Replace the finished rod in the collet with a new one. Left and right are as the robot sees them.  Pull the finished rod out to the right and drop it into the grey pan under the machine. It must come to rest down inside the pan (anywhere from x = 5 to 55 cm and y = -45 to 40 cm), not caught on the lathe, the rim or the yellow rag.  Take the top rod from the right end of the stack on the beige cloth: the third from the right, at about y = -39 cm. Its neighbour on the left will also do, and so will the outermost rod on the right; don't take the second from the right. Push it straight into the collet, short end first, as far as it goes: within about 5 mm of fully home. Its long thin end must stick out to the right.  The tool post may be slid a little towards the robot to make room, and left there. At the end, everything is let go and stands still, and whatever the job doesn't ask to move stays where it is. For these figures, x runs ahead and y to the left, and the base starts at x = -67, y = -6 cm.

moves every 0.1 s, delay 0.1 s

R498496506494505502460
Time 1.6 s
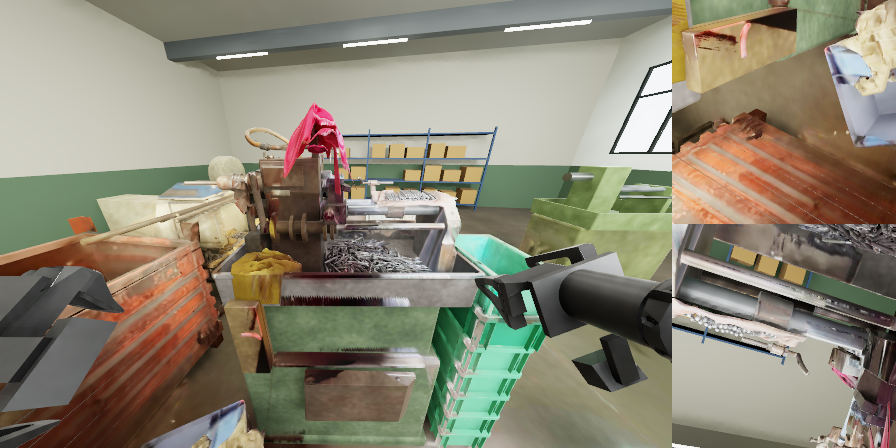C520 R570546314498536593406530486089e667574252 L437551281500584555501555416089e358550193 E500520

R495491512489511505460
R491482517486514507460e490418540
R492476521482519508460e490388534 Le503488487
R492474525477524509472e486365532 Le504485483
R491470529473529511487e480347530 L499503500e505483482
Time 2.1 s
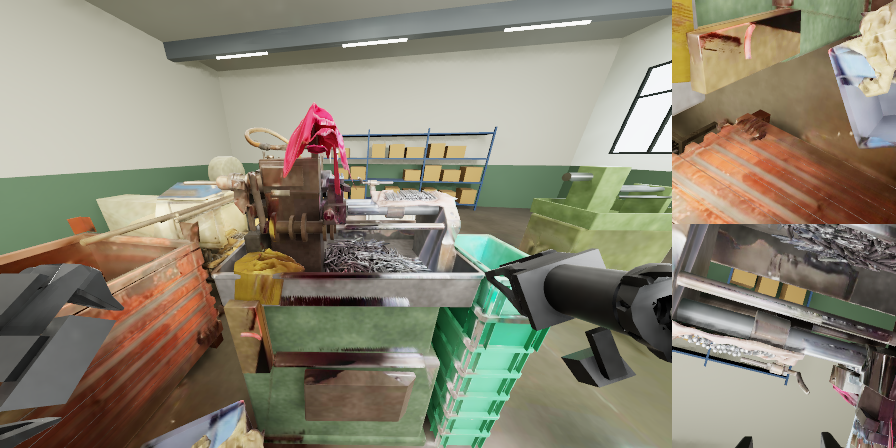C520 R567548316499542591404526487018e666570258 L438550281501583556501556417089e358549192 E500520

R491466533469533512500e474332528 L499504500
R490463536464538514500e467319526
R491459539460543514500e460306522 L501498500e505485485
R491455542456547515500e453297519 L501498500e506482481
R492450545453552516500e446290516 L499502499
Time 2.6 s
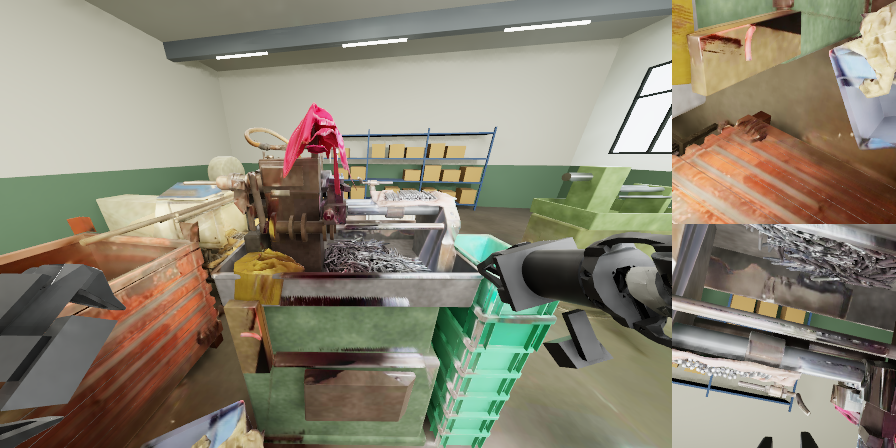C520 R564547319499550586403520487011e664562263 L438550281501583556500556417089e359545187 E500520

R492446548450557516500e439283513 L500503500
R495446545453556515500e441290508 L502499501e505486487
R499446541456555513500e444298502 L501498500e507483483
R503445537459554511500e447307497 L498501499
R503441540456558512500e441303494 L500499500
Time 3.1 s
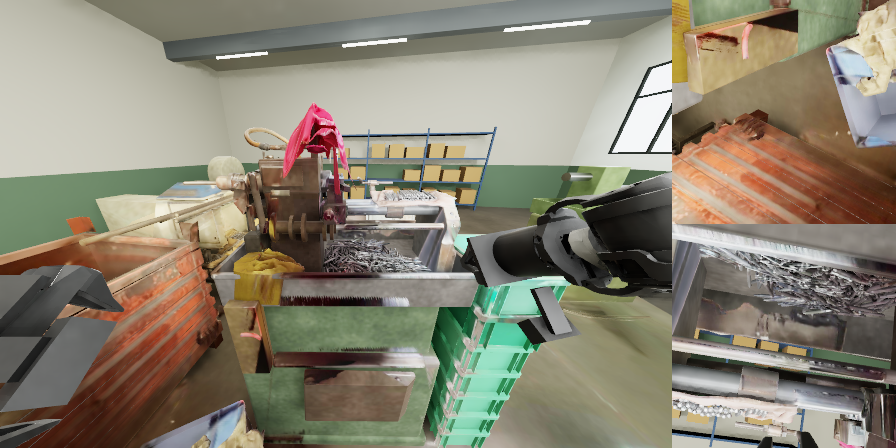C520 R560547323500562578402514489011e660551269 L437551281500584555501555416089e362539182 E500520

R506441536460556510500e444313489 L502496501
R510441533463554509500e447322485 L501497500e507485487
R509438536461558510500e441321483 L501496500e508482484
R511438532465555509500e444332479 L499498500
R513439529468553507500e448343477
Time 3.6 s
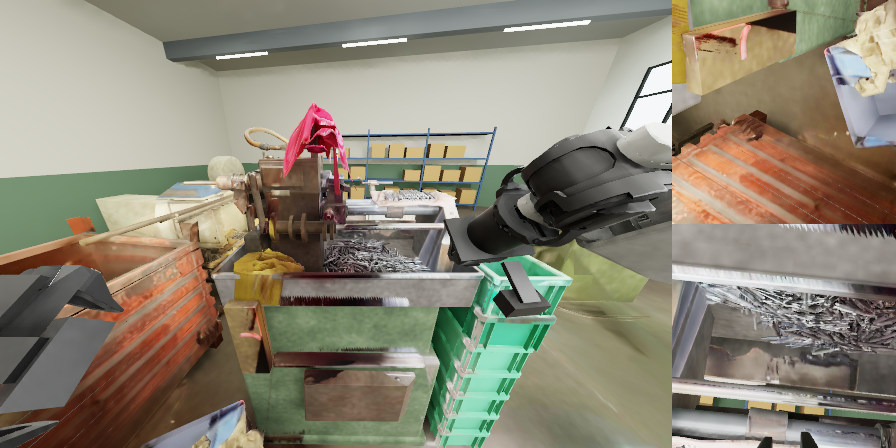C520 R557546328505574567400509497011e656538274 L438550281500584554501554416089e363536179 E500520

R512436531467555509500e442343475 L501493501
R513437528471552508500e447356473 L501493501e506486491
R510434531470554509500e441358474 L500490501e507485490
R511437527474550508500e446371473 L499495499
R508435530473552510500e447377480 L499491500
